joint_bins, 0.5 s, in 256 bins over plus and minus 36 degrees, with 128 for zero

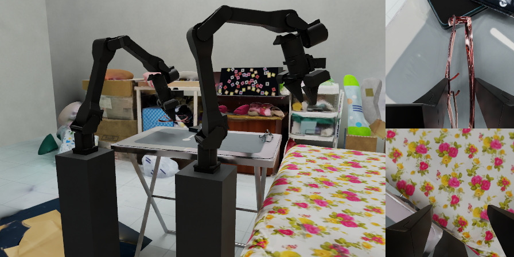R joints -52 80 76 -64 -1 -2, 195 -477 193, 24 -29 -93, -77 -64 0, 57. L joints -16 109 80 -45 11 31, 389 88 69, 21 -26 -94, -75 -66 2, 25. Camera -792 -541 294, 89 40 -20, 41 -91 0

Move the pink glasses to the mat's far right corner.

128 128 128 128 128 128 173 53 195 224 113 89 32 60
